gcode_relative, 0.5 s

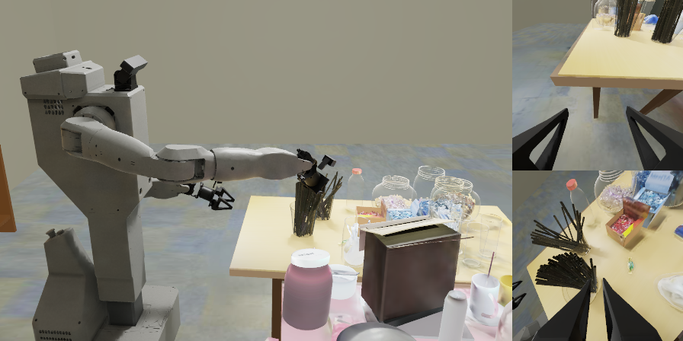R 826 -86 208, 35 62 -71, 69 -68 -25, 19. L 446 239 -5, 93 0 -38, 1 -100 2, 89. Base. Camera 733 -1734 881, -8 94 -34, 100 9 0

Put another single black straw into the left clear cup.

T1 G91 G1 X2.9 Y5.0 Z-4.0 A0.1 B-0.1 C0.0 S19.2
